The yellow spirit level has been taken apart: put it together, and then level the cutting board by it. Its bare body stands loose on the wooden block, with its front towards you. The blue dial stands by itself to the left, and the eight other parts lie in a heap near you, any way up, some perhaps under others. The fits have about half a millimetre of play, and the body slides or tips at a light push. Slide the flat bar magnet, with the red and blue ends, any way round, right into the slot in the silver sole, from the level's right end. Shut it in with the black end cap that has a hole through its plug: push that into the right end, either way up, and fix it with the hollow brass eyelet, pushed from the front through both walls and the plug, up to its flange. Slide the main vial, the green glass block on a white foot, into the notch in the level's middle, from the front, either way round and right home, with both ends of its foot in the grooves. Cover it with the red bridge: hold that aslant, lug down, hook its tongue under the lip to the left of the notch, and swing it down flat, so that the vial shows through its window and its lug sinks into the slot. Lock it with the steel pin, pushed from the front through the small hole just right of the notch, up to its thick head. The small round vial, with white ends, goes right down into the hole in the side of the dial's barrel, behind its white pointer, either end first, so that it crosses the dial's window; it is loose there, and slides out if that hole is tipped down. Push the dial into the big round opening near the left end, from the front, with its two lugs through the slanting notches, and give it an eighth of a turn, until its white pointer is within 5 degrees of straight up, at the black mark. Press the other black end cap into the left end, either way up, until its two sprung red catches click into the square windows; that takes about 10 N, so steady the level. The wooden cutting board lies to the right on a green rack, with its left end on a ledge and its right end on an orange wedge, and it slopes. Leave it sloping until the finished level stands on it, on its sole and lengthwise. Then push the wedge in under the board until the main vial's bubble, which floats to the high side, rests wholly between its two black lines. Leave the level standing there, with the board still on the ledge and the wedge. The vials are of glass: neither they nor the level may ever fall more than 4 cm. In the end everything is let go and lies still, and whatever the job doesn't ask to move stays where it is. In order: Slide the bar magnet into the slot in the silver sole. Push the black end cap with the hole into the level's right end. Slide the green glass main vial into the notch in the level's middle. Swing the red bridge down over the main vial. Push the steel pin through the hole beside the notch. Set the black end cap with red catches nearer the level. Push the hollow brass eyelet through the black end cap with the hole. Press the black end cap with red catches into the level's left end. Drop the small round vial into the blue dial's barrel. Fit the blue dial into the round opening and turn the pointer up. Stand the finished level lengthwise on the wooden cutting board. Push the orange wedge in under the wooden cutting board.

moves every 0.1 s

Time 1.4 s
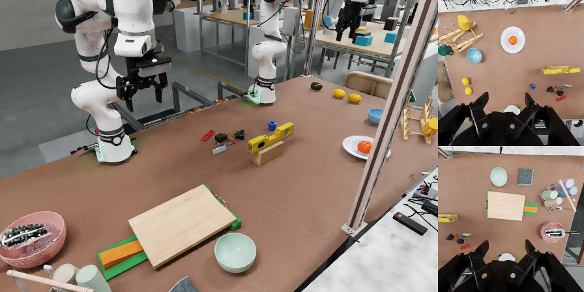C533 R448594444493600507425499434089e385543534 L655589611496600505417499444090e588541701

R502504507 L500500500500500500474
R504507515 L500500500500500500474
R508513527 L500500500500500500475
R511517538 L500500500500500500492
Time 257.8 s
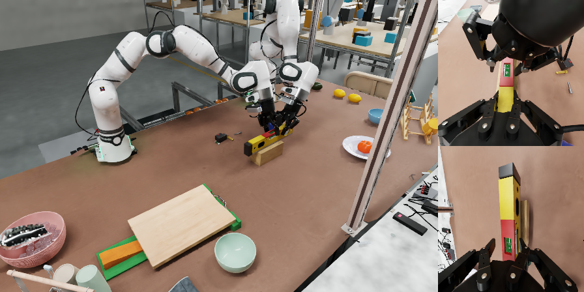C533 R567683550523593472442537573062e439579570 L577687561456583465438501579034e588553667

R496501499
R497500500
R497499501
R498498501
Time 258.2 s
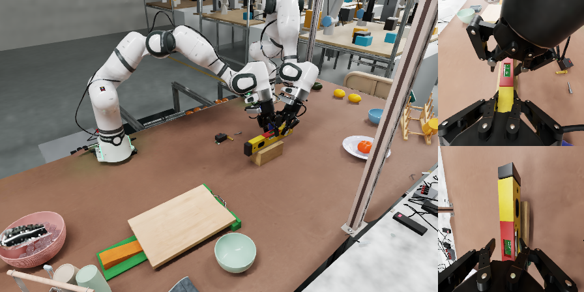C533 R567683550524593471442537572062e439579571 L577687561456583465438501579034e588553667

R498497501
R498497501
R498497500
R498498500
R498499500
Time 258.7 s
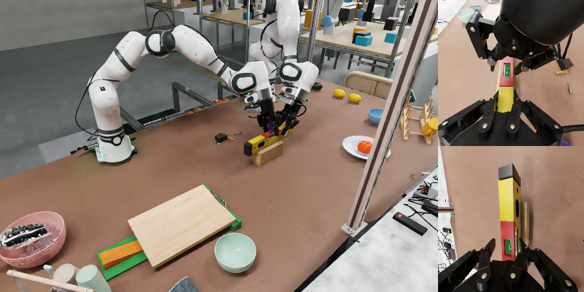C533 R566683550524593472442537572062e439578571 L577687561456583465438501579034e588553667

R499500501
hold
hold
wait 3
R499496501500500500488
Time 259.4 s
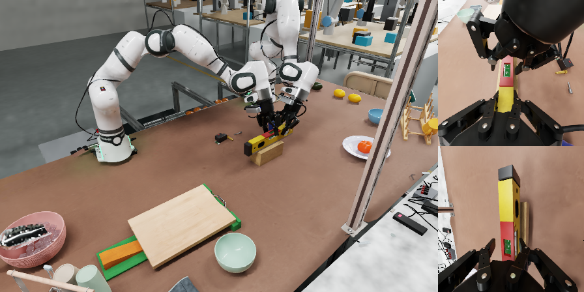C533 R566683550524593472442537572062e439578571 L577687561456583465438501579034e588553667

R498491503500500500488
R494483508501500500488
R489475512
R480479522501501502500e481482513
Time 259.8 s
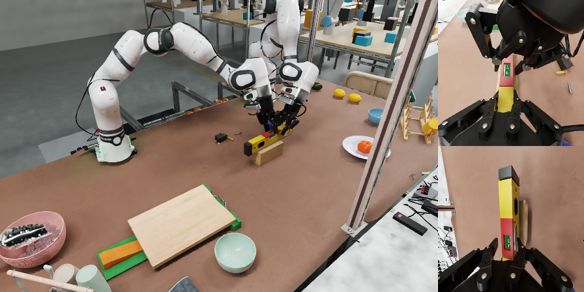C533 R566679553525593473442537572050e437576571 L577687561456583465438501579034e588553667

R472485530502502503500e478482517
R474492526501502503500
R474501528501503503500
R473507528502504503500
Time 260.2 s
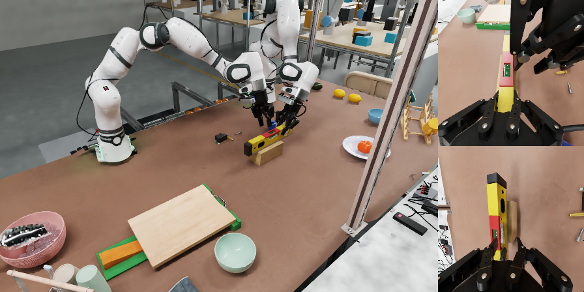C533 R560676562523594475440534573050e432572575 L577687561456583465438501579034e588553667

R472511530502505503500
R478508522502505502500e488498518
R478507525503505502500e488499520
R478507527503505503500
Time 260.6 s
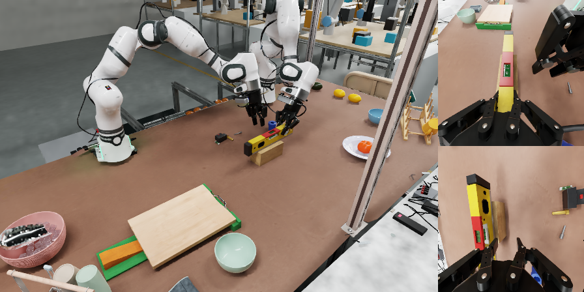C533 R552680572519596478442529576050e429571580 L577687561456583465438501579034e588553667

R476509532502504504500
R482507524501504503500
R483508525503506504500
R482509527504507505500e494506517
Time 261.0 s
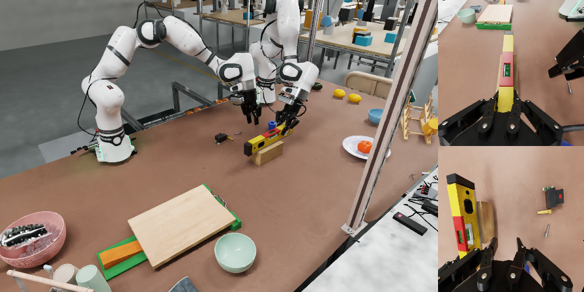C533 R546683582515597481442524578050e426570584 L577687561456583465438501579034e588553667

R480511532506508506500e494508519
R486509525503506504500
R490513527502505504500
R492518529503506506500
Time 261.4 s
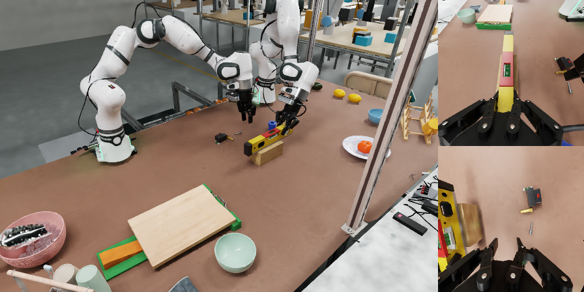C533 R540685591509599487445516582050e424571587 L577687561456583465438501579034e588553667

R493521531504507507500
R499517524503506505500e507523519
R504517524502506504500e509527520
R507516521501505504500
